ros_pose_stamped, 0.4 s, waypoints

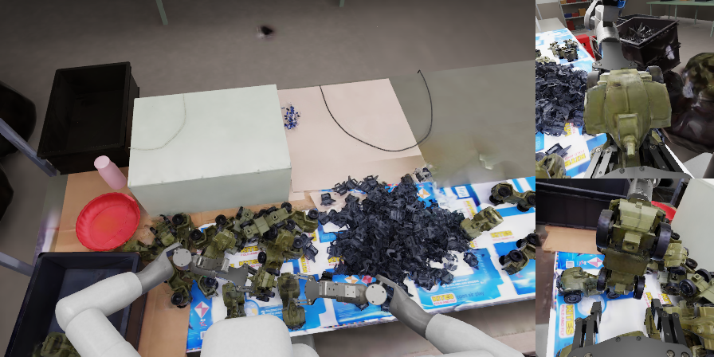R 270 -109 232, 21 93 -30, 97 -15 21, 59. L 295 -3 235, -32 -93 -17, -94 33 -2, 26. Camera 45 -25 1352, 49 -3 -87, -8 -100 -1
right_pose: {position: {x: 0.2700, y: -0.1086, z: 0.2319}, orientation: {x: -0.571, y: -0.570, z: -0.500, w: 0.315}}
right_gripper: {position: 0.0587}
left_pose: {position: {x: 0.2949, y: -0.0031, z: 0.2353}, orientation: {x: 0.437, y: -0.628, z: 0.379, w: 0.520}}
left_gripper: {position: 0.0260}

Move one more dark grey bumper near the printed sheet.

right_pose: {position: {x: 0.2557, y: -0.1784, z: 0.2092}, orientation: {x: -0.453, y: -0.747, z: -0.473, w: 0.115}}
right_gripper: {position: 0.0576}
left_pose: {position: {x: 0.2941, y: 0.0068, z: 0.2296}, orientation: {x: 0.474, y: -0.706, z: 0.309, w: 0.425}}
left_gripper: {position: 0.0000}
